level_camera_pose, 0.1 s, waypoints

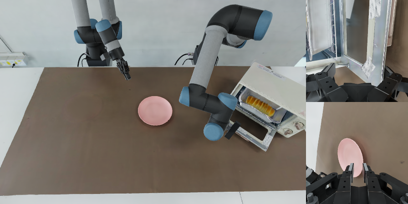R -127 733 662, 41 71 -57, -41 71 57, 18. L 411 825 480, 53 57 63, -37 82 -43, 85. Camera 890, 2 83 56, 100 -2 0
R468683416541571443459571557018 L603706370553557563463582457085

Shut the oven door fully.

R468683416541571442459571557018 L606690373553558562462582456085
